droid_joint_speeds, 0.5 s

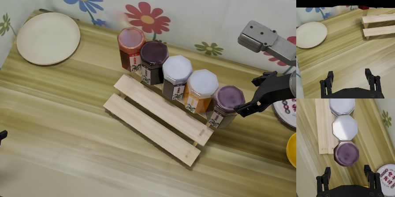R joints 109 46 -112 -97 70 49 35, 454 -104 297, 14 40 -90, 94 -35 -1, 72. L joints 45 19 -60 -118 -15 27 -69, 259 439 212, 76 -32 -57, -39 -92 0, 72. Camera 129 23 906, 39 11 -91, 28 -96 0

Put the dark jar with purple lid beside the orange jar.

[0.08, 0.07, -0.03, -0.04, -0.03, 0.00, 0.08, 0.00, 0.00, 0.00, 0.00, 0.00, 0.00, 0.00, 0.00, 0.00]
